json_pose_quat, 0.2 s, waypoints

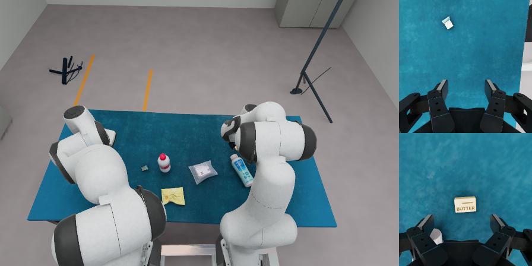R 501 -300 57, -1 0 -100, 40 -92 0, 85. L 329 370 241, -1 0 -100, -100 5 1, 55. Camera -146 -26 1154, 56 -3 -83, -2 -100 3
{"right": {"position": [0.501, -0.300, 0.057], "rotation": [0.001, 0.979, 0.203, -0.004], "gripper": 0.085}, "left": {"position": [0.329, 0.370, 0.241], "rotation": [0.001, 0.688, -0.726, -0.003], "gripper": 0.055}}

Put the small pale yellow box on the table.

{"right": {"position": [0.514, -0.301, 0.022], "rotation": [0.001, 0.981, 0.195, -0.004]}, "left": {"rotation": [0.001, 0.687, -0.726, -0.004]}}
